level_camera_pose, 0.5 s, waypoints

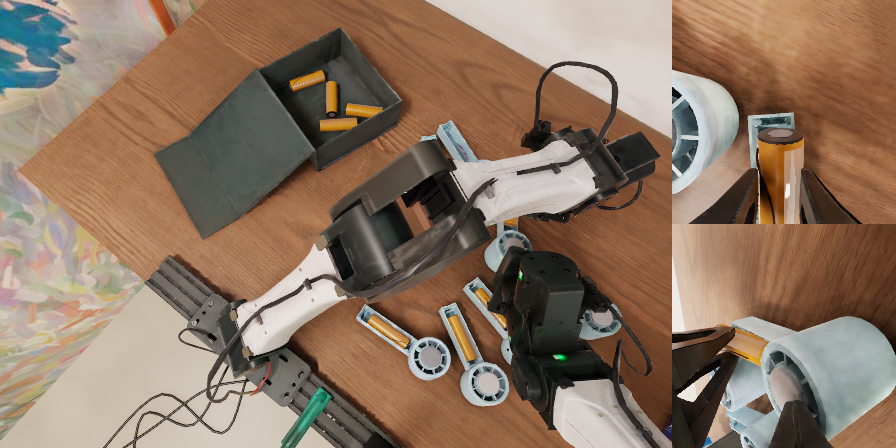R 271 634 169, 22 64 73, -19 77 -61, 0. L 296 647 274, 9 93 36, 97 0 -25, 20. Camera 704, -1 94 33, 100 1 0
R568658292522564573481577439000 L574662318509593536597500475020

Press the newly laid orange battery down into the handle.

R567666289521570568482571432000 L572664316507595529598499482007
